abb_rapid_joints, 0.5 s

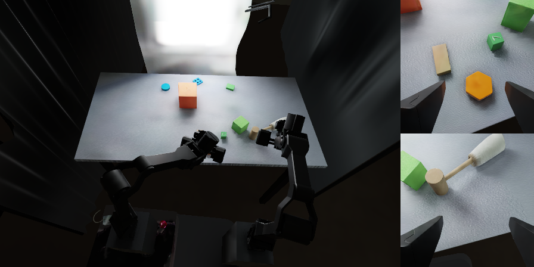R joints -11 84 64 -35 0 0, 372 -322 161, 56 -10 -82, -19 -98 -1, 69. L joints -46 102 61 -7 -21 -23, 359 -27 94, 69 -19 -69, -26 -97 1, 63. Camera -115 -21 929, 54 3 -84, 9 -100 3
T_ROB_R: MoveAbsJ [-11.4,83.7,63.9,-35.3,-0.3,0.3], vmax, fine, tool0;
T_ROB_R: g_MoveTo 68.8;
T_ROB_L: MoveAbsJ [-45.9,101.6,60.5,-7.0,-21.5,-22.7], vmax, fine, tool0;
T_ROB_L: g_MoveTo 62.6;

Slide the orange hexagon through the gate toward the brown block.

T_ROB_R: g_MoveTo 68.9;
T_ROB_L: MoveAbsJ [-46.1,95.8,59.3,-11.8,-21.6,-22.8], vmax, fine, tool0;
T_ROB_L: g_MoveTo 63.0;
